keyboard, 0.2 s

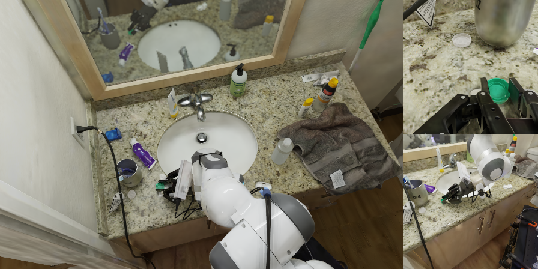R -163 1158 367, -86 50 14, 17 0 99, 31. Camera 1172, 0 89 45, 100 0 0

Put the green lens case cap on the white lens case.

> d7 r21 l3 x20
